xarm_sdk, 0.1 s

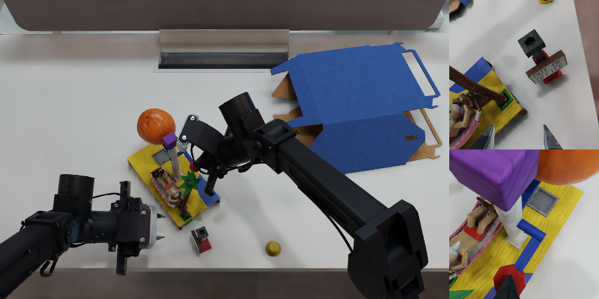R 437 72 115, 19 63 -75, 96 -29 0, 0. L 309 149 85, 24 -76 -60, -93 0 -37, 37. Camera -3 10 867, 53 1 -85, 1 -100 -1
right.set_servo_cartesian([437.5, 71.6, 114.7, 179.8, -41.5, 73.2])
right.set_gripper_position(0)
left.set_servo_cartesian([308.9, 149.2, 84.5, -148.6, -45.1, -113.3])
left.set_gripper_position(360)

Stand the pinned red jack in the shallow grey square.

right.set_servo_cartesian([437.7, 69.7, 112.0, 179.8, -40.7, 72.9])
right.set_gripper_position(4)
left.set_servo_cartesian([301.7, 139.7, 87.2, -147.9, -54.7, -109.7])
left.set_gripper_position(367)
